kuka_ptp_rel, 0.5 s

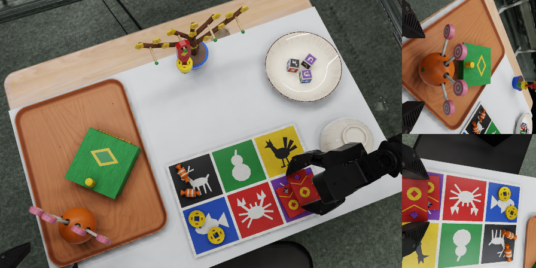R joints -13 -70 50 -126 4 18 60, 254 -167 59, -13 39 -91, 92 39 4, 67. L joints 97 42 24 -126 28 -17 -3, 129 320 90, 68 -29 -68, -39 -92 0, 95. Camera 150 39 877, 26 0 -96, -1 -100 0

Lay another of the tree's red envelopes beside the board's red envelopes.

R: PTP_REL {A1 0.90, A2 2.78, A3 0.29, A4 3.49, A5 2.15, A6 -0.79, A7 1.74}
R: GRIP(27.0)
L: GRIP(94.6)
